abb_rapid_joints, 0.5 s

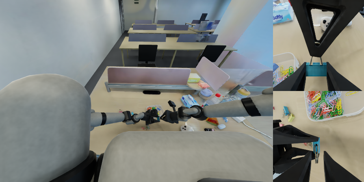R joints -62 58 -107 -106 114 1 5, 341 -131 129, 29 48 -83, 0 -86 -51, 19. L joints -28 32 -78 -84 13 -19 -20, 347 -105 103, 1 -92 -38, -99 4 -13, 31. Torso joints 698. Base. Camera 63 60 689, 71 0 -71, 0 -100 0
T_ROB_R: MoveAbsJ [-61.7,58.1,-107.4,-105.7,113.7,0.7,4.7], vmax, fine, tool0;
T_ROB_R: g_MoveTo 19.2;
T_ROB_L: MoveAbsJ [-27.7,31.8,-77.8,-84.0,12.7,-19.0,-20.2], vmax, fine, tool0;
T_ROB_L: g_MoveTo 30.9;
Set_torso [697.8];
Set_base [0.0,0.0,0.0];

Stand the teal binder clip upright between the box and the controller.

T_ROB_R: MoveAbsJ [-61.7,57.8,-107.2,-105.5,113.8,0.4,4.7], vmax, fine, tool0;
T_ROB_R: g_MoveTo 9.8;
T_ROB_L: g_MoveTo 25.6;
